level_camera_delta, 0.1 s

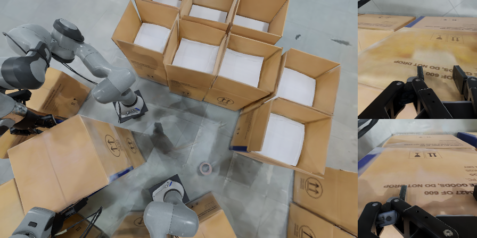R -435 608 -250, -7 99 11, -87 0 -49, 87. L -608 599 59, -16 96 -24, 84 26 47, 44. Camera 1204, 0 98 19, 100 0 0

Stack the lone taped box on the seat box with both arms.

R500496499503500501501 L500495501497499499499
